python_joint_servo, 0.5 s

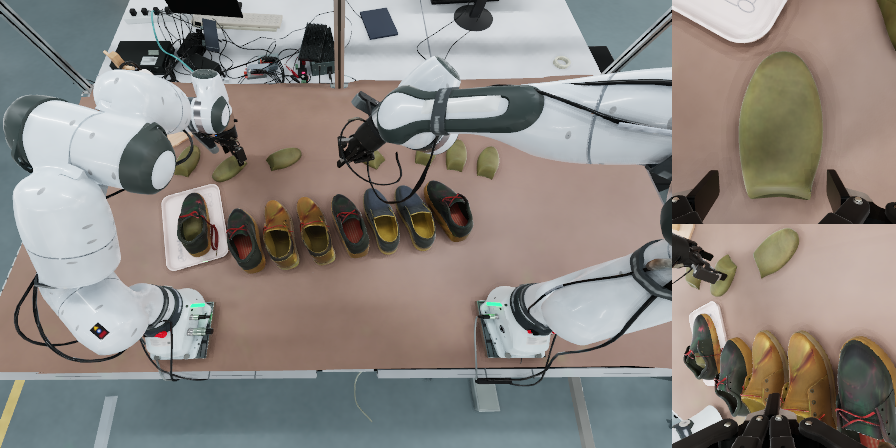R joints 24 8 23 -120 46 145 10, 389 9 273, -8 59 -80, 3 -80 -60, 0. L joints -40 36 29 -110 -17 133 -138, 569 430 38, -14 12 -98, 68 73 -1, 88. Camera -48 16 931, 35 1 -94, 0 -100 -1
right.servo_j([0.427, 0.146, 0.408, -2.099, 0.801, 2.533, 0.170])
right.gripper.move(0.000)
left.servo_j([-0.691, 0.633, 0.504, -1.928, -0.298, 2.325, -2.402])
left.gripper.move(0.088)

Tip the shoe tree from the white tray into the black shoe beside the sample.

left.servo_j([-0.674, 0.677, 0.485, -1.924, -0.322, 2.377, -2.384])
left.gripper.move(0.089)
